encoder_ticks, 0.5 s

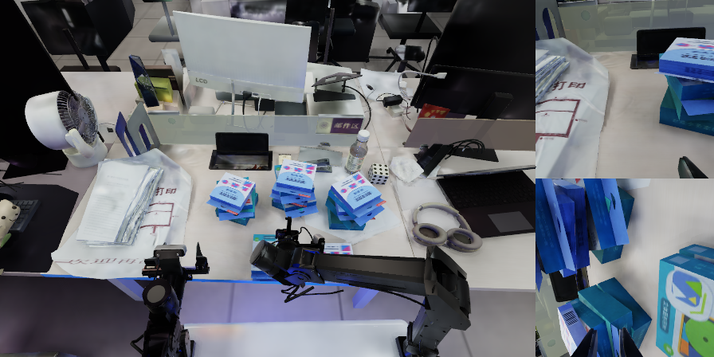R joints 69 102 71 -30 52 149, 279 21 141, 83 -2 -56, -56 10 -82, 14. L joints 4 1 1 -6 0 5, 244 313 142, 99 5 -15, 4 -100 -7, 88. Camera -99 62 858, 63 1 -77, -1 -100 -2
2830,3206,2860,1705,2637,3748,14,2090,2063,2055,1982,2050,2100,88

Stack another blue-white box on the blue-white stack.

2742,3203,2863,1844,2661,3611,15,2090,2063,2055,1982,2050,2100,88
